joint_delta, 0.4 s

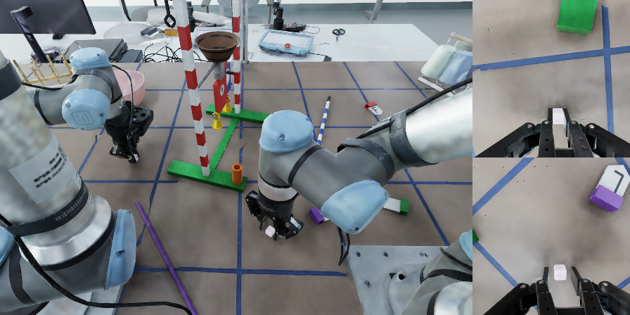R joints 130 -93 147 -144 -91 78, 156 -73 19, 0 0 -100, -63 -78 0, 37. L joints -77 -96 -138 -36 90 110, 395 326 14, 0 0 -100, -99 13 0, 18. Camera -133 -7 579, 68 2 -73, 2 -100 -2

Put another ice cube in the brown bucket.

R500507504489500501463 L500500500500500500482
